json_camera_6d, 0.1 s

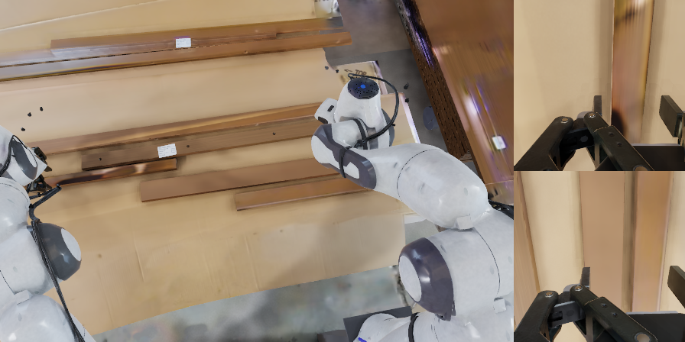R 239 -50 1213, 2 38 92, 14 91 -38, 75. L -660 25 1291, 0 35 94, -16 -92 35, 58. Camera 1260, 0 -36 -93
{"right": {"position": [0.239, -0.050, 1.213], "rotation": [0.990, -0.134, 0.037, 0.138, 0.914, -0.381], "gripper": 0.075}, "left": {"position": [-0.660, 0.025, 1.291], "rotation": [-0.987, 0.151, -0.058, -0.162, -0.923, 0.349], "gripper": 0.058}}

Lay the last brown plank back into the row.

{"right": {"position": [0.276, -0.047, 1.195], "rotation": [0.988, -0.145, 0.057, 0.156, 0.920, -0.359], "gripper": 0.081}, "left": {"position": [-0.660, 0.025, 1.291], "rotation": [-0.987, 0.149, -0.057, -0.160, -0.923, 0.351], "gripper": 0.058}}
